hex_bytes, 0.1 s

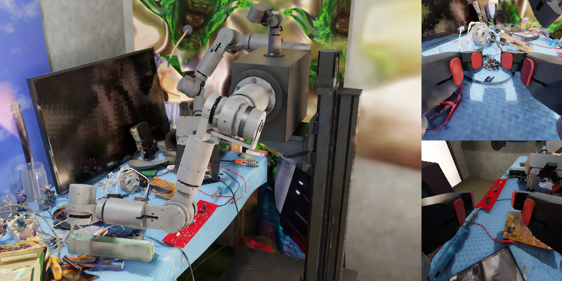R -50 760 1718, 0 47 -88, -100 0 0, 106. L -298 840 1646, 17 35 92, 98 0 -18, 18. Camera 866, 0 34 94, 100 0 0

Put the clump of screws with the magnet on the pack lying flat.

8008008008008008000008237FF7E5800800800EAD
